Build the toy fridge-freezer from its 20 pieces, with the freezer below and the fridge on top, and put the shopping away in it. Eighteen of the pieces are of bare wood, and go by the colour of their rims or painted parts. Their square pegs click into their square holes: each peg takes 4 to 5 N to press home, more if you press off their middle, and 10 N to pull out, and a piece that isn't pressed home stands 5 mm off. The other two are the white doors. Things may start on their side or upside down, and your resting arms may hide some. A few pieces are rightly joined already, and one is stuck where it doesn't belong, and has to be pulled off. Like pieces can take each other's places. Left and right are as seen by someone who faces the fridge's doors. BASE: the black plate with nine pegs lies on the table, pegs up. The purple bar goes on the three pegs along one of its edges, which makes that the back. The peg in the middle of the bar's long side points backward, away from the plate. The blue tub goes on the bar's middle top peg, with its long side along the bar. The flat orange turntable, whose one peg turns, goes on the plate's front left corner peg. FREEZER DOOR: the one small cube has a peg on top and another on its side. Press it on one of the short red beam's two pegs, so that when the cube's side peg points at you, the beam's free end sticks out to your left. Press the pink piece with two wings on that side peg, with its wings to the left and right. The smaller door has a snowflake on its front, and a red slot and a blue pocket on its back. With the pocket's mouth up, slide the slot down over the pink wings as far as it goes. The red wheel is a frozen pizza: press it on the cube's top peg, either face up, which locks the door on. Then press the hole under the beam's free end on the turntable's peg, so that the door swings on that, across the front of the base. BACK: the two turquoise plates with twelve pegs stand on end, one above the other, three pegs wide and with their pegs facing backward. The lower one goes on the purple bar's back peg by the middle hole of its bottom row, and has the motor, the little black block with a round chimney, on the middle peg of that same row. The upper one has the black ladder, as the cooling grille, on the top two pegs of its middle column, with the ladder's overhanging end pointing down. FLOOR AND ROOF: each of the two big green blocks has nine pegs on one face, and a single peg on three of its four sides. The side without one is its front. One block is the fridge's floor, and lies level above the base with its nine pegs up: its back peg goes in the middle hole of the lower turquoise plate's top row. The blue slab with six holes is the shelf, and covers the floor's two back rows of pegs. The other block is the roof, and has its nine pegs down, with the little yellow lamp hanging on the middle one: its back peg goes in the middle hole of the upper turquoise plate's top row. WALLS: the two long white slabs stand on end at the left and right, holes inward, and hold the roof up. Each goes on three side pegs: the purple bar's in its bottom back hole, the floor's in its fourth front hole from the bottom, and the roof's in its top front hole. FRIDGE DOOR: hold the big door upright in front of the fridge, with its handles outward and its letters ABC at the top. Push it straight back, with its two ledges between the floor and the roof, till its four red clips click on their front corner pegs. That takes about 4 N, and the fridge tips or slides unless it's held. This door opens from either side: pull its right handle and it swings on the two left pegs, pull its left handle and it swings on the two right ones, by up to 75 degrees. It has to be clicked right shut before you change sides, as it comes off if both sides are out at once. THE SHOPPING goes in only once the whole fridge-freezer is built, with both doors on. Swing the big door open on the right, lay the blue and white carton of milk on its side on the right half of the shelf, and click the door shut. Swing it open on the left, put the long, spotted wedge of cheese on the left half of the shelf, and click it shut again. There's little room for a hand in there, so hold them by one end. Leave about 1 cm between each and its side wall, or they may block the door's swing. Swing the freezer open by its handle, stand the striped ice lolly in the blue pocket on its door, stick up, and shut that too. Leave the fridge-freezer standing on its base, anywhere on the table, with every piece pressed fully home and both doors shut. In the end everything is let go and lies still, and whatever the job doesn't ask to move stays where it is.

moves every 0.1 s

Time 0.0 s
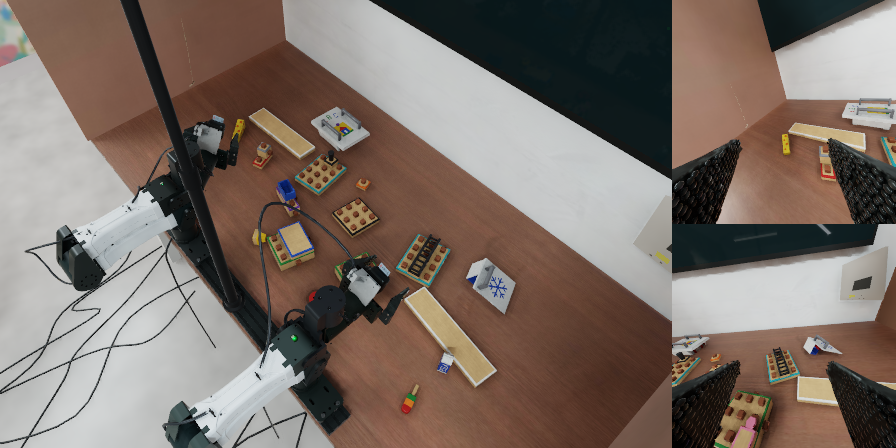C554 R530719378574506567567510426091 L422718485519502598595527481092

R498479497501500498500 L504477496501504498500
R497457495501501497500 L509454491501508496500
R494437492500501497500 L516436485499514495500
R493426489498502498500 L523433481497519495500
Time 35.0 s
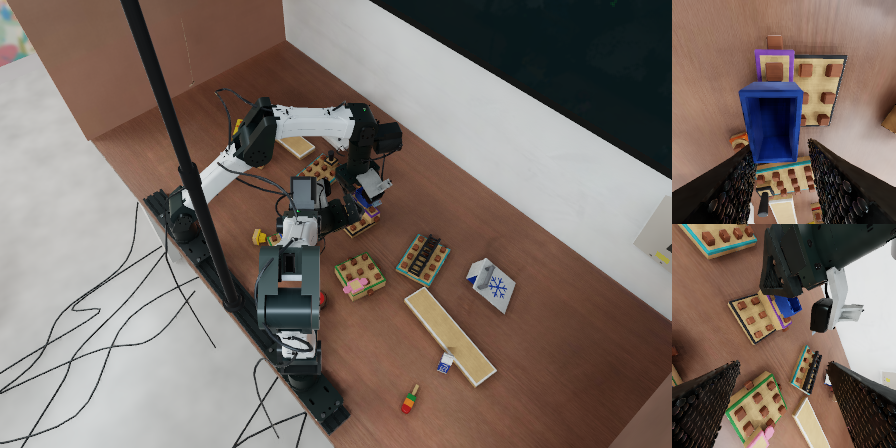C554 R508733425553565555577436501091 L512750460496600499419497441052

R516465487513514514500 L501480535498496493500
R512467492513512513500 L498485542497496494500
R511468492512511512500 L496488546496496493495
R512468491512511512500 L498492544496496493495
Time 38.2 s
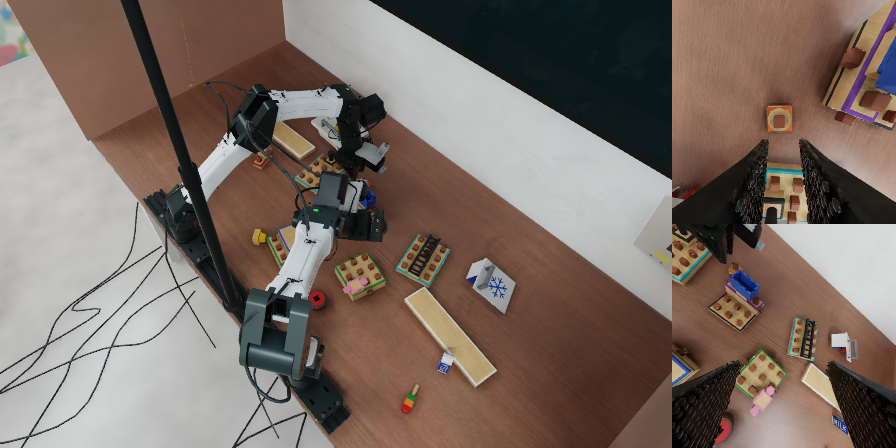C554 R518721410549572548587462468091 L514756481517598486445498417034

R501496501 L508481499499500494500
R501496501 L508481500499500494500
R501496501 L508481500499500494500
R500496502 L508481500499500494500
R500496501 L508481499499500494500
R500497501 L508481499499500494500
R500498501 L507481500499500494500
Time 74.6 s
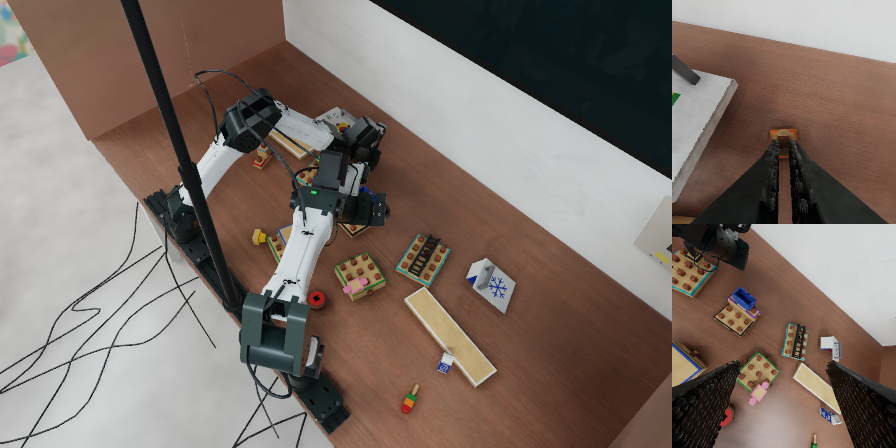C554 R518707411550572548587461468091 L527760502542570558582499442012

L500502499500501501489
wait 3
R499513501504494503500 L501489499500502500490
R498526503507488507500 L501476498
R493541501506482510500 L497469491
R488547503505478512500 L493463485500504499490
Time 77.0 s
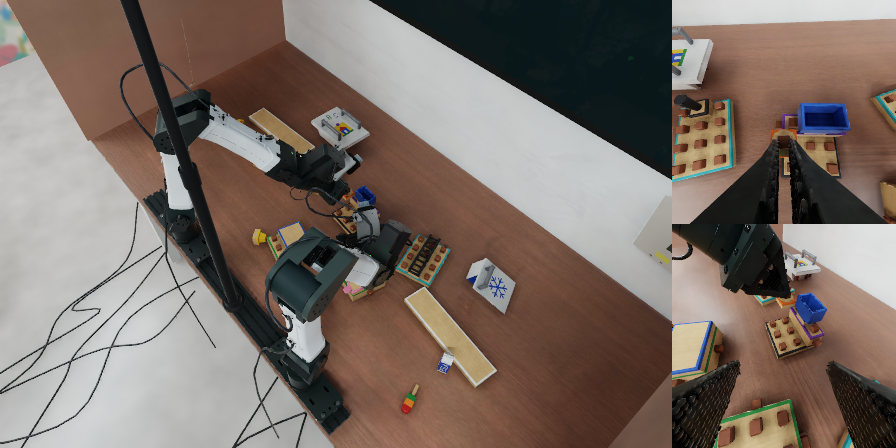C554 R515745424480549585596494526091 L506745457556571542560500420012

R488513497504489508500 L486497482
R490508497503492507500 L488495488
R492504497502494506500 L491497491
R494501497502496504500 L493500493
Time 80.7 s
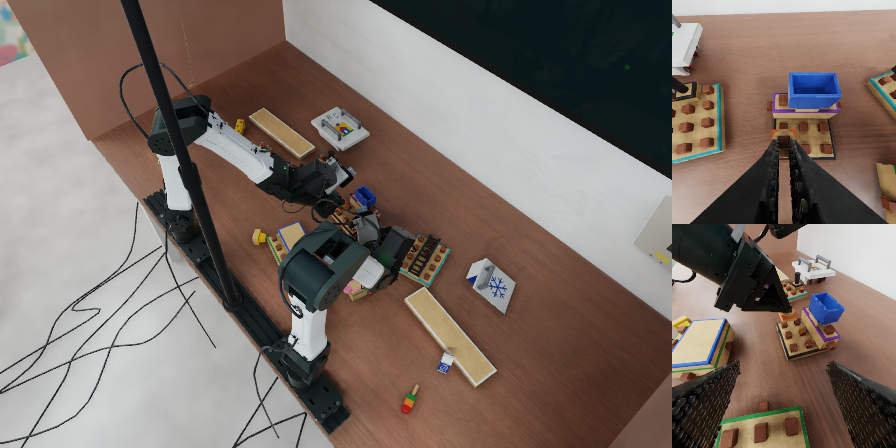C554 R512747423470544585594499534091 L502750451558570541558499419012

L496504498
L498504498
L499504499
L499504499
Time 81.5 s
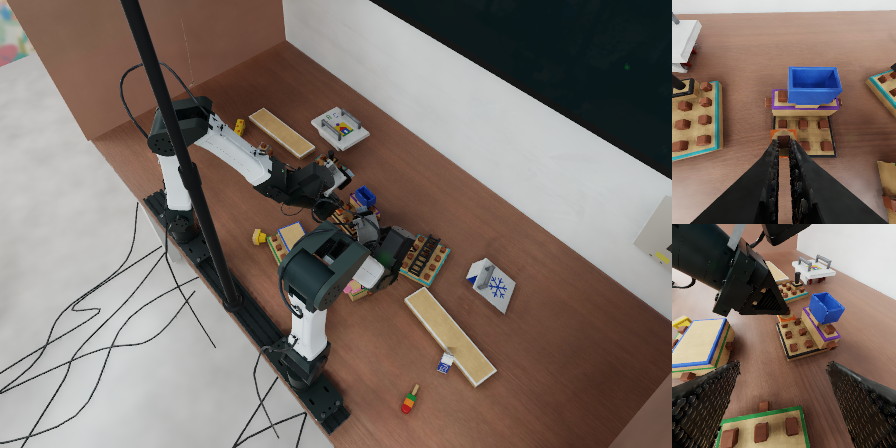C554 R512747423470544585594499534091 L502751450559569541558499419012

L499505500
L499505500
L499505500
L499506500
L499505500
L499505500
L499505500
L499505500
L499505500
L499504500
L499503500
hold
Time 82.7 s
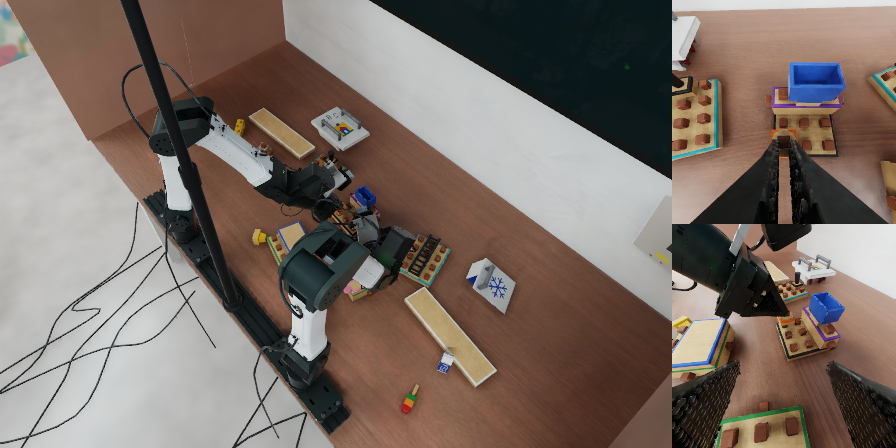C554 R512747423470544585594499534091 L502751450559570541558499419012

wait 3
L499500501500501500490
L498500503500502500490
L498502501
L500502497500503500490
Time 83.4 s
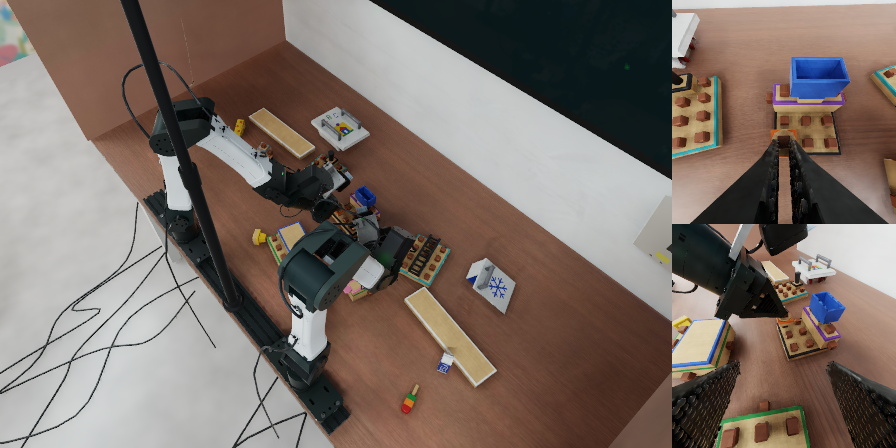C554 R512747423470544585594499534091 L501753450559570541558499419012

L501502497500503500490
L501502498
L500503498
L500503498
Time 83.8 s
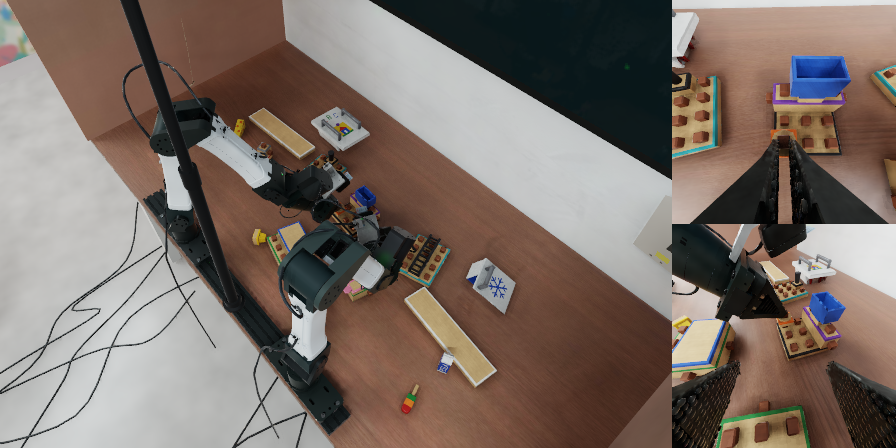C554 R512747423470544585594499534091 L501753450559569541558499419012

L500502498
L501502498
L501502498
L501502498
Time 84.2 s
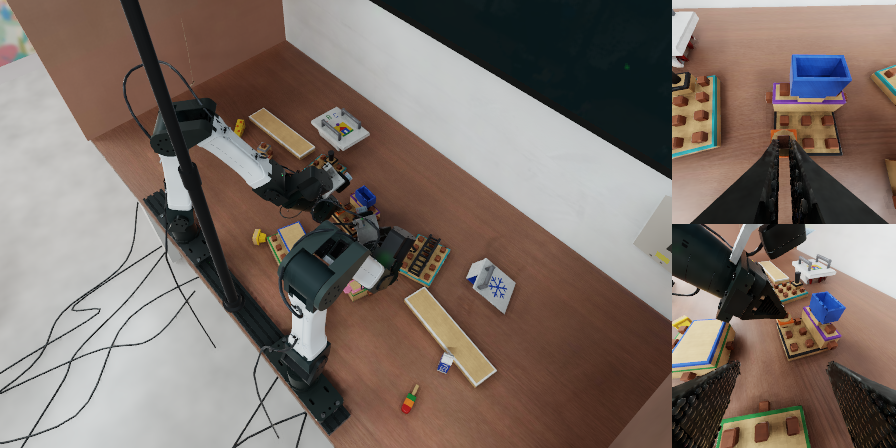C554 R512747423470544585594499534091 L501753450559569541558499419012

L500502499
L499502500
L500502499
L500503499
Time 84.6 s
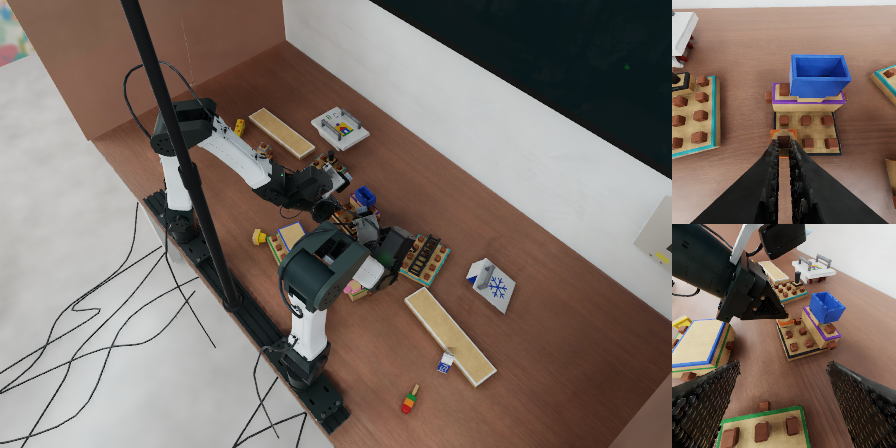C554 R512747423470544585594499534091 L501753450560569541558499419012

L500503498
L500503497499503502490
L500503499500502502490
L499502500
L500502500
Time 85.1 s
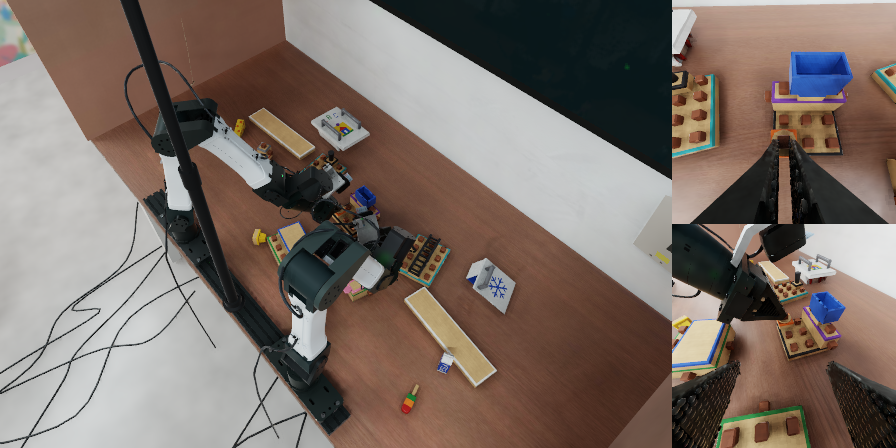C554 R512747423470544585594499534091 L501754450559569541558499419012

L500502499
L500502499
L500502499
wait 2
L495512498499502503490
L491522496498501505490
L488525496497501507490
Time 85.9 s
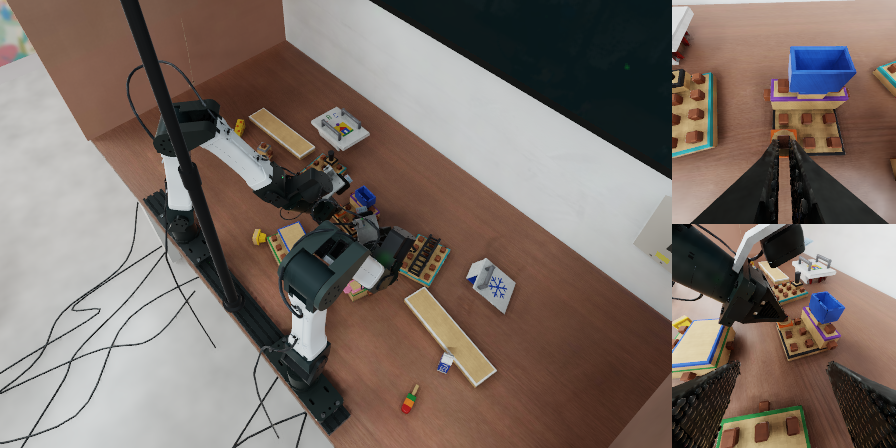C554 R512747423470544585594499534091 L501756450559569541557499418012

L485527495497502509490
L482528495496502510490
L480532494496502511490
L480531494496502511490
L480531494496502511490
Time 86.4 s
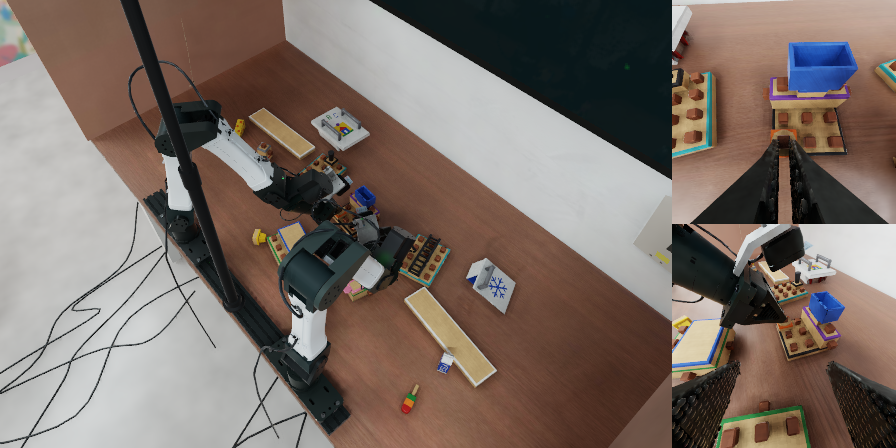C554 R512747423470544585594499534091 L501756450559569541557500418012

L481530494495501510490
L481530494495501510490
L487520497497500506490
L494510499498500503490
L497505501499499501490
L501498502499498499490
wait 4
L500497500499499499522
L500495499499499499522
L500495499499499499516
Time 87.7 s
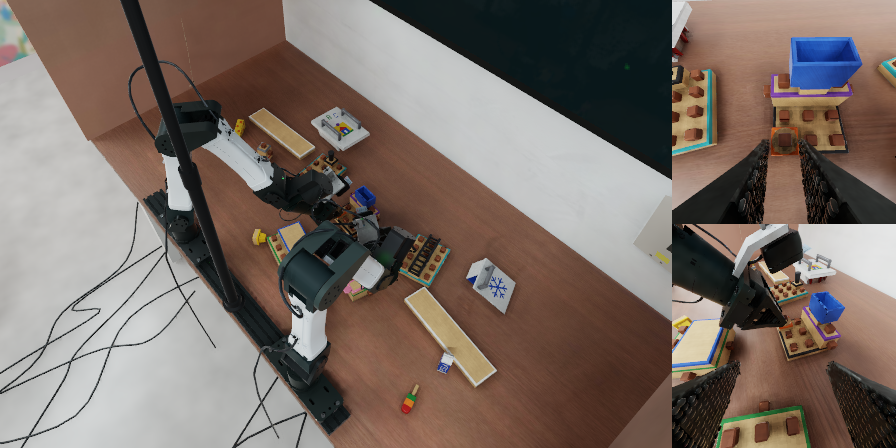C554 R512747423470544585594499534091 L500757450558570541557500418032

L502494500
L503492500
L503492500
L504492500
L504492500
L504492500
L504492500
L504492500
L504492500
L504492500
L504492500
L503492500
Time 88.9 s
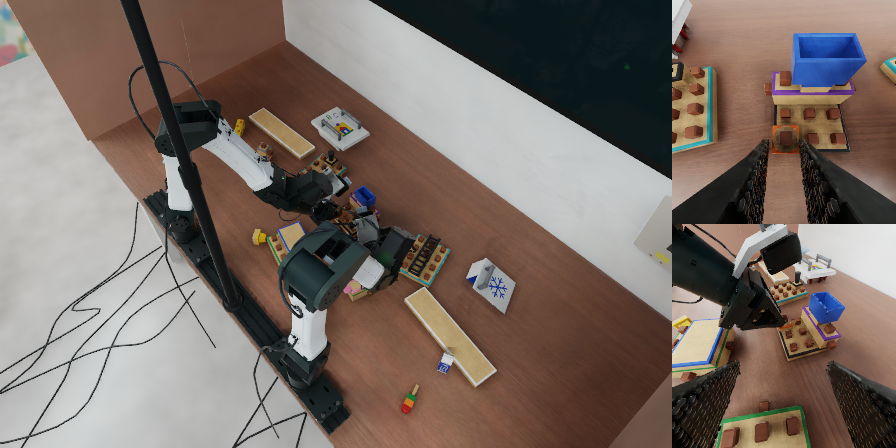C554 R512747423470544585594499534091 L500757450558571541558500419033

L503493500
L503494500
L503496500
L503496500
L503496500
L503496500
L503496500
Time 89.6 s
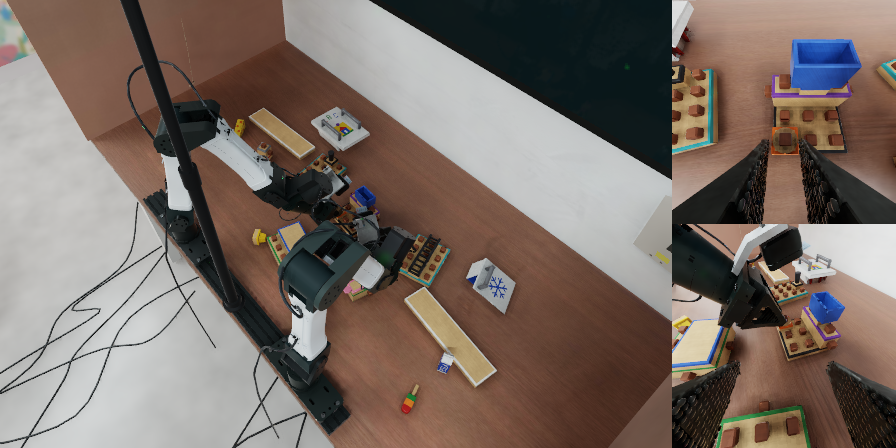C554 R512747423470544585594499534091 L500756450558570541558500419033

L502496500
L501497500
L501498500
L501498500
hold
R504482495498504500500 L500488498
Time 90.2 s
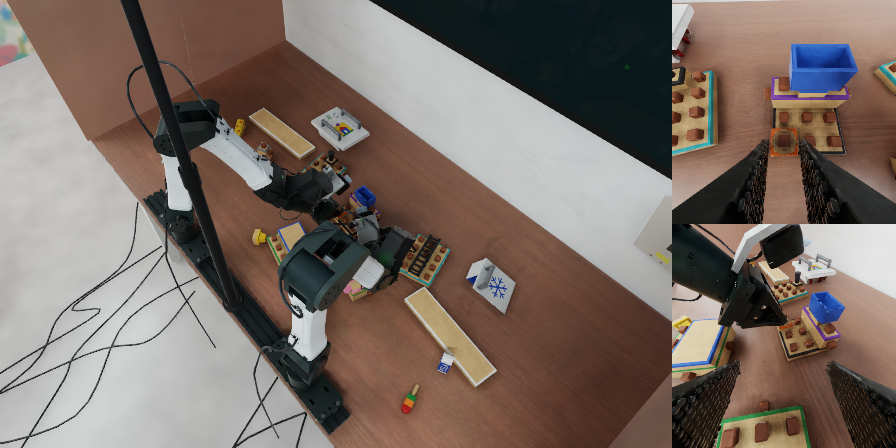C554 R512748422470545584594501533091 L500755450558570541558500419033

R507464491497509500500 L498478496500501498500
R515451489497515496500 L498470493501503497500
R522451489497520494500 L498468489501505498500
R526460487494523495500 L495479488502511504506
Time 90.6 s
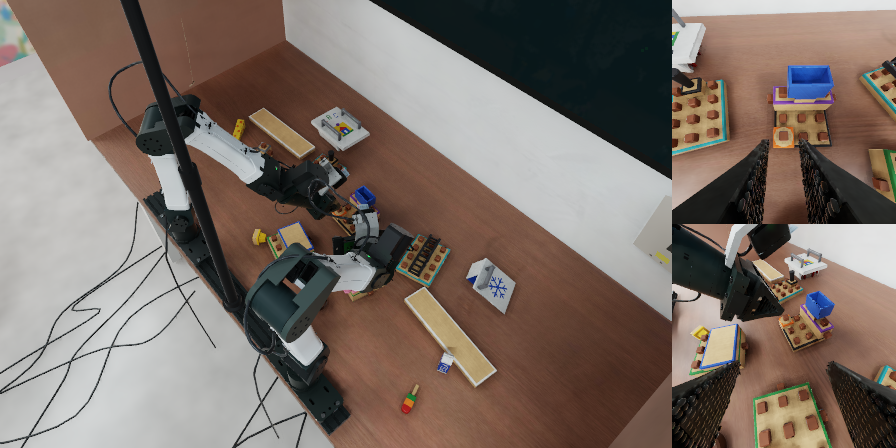C554 R512738416478552583597507521091 L498747448560570540556499417034

R529463486493524496500 L493488488503516507506
R530460486494525496500 L493495486504521510508
R531457486494525495500 L493498485505524512505
R530457485494525495500 L493499485505525512507
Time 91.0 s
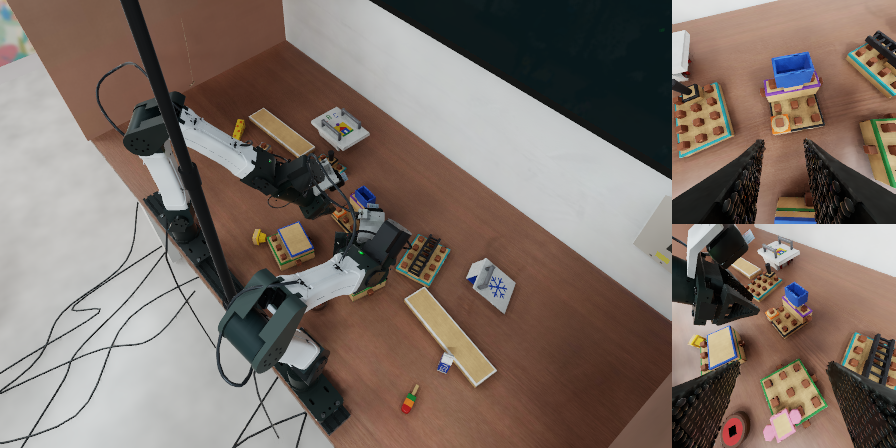C554 R516731409495562579599511498091 L495744444558575531541506409044

R531457484494526494500 L494498484505526511505
R526466491497519493500 L495497485504526511508
R522473497500513493500 L495498486504526511506
R516481500501507494500 L495497487504526510508
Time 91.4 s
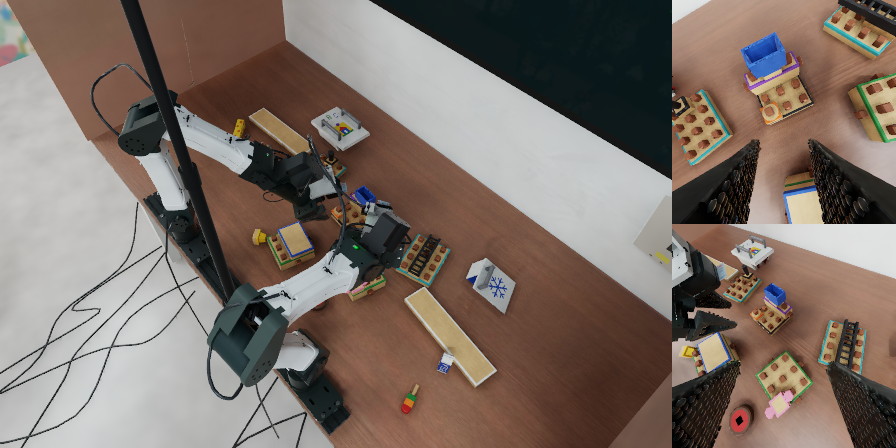C554 R520726405507566575598509483091 L492744440554581522520513403052

R512482501502505495500 L494497487504527510506
R511481503503503494500 L493498485504527510508
R510481503503503495500 L493498484504527510505
R510481503503503494500 L493500484504527511507
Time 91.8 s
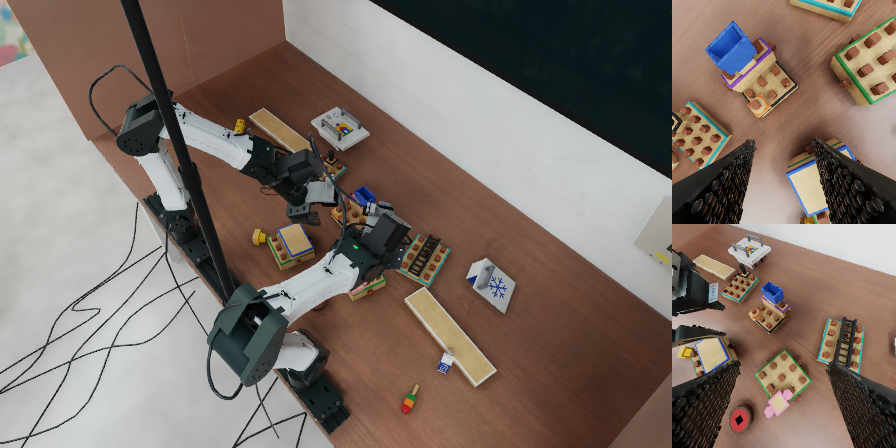C554 R521726404508567574598509481091 L488743436546588511491517402063

R509481503503503494500 L493501484504527511506
R509481503503502494500 L494501485503527511508
R509481504503502494500 L492504484503527512505
R509481504503502494500 L492505483503528512508
